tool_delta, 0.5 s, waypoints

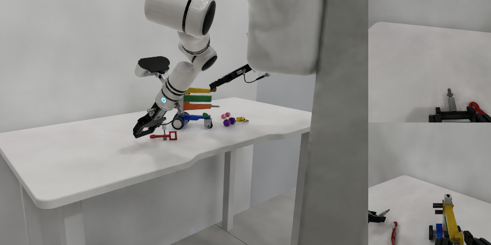R 105 161 1121, -84 49 23, 26 0 97, 30. L -115 271 931, -46 73 51, 70 -6 71, 49. Camera 318, 0 26 97, 100 0 0

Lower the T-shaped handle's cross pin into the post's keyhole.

R500500500500500500501 L551540463488480440459
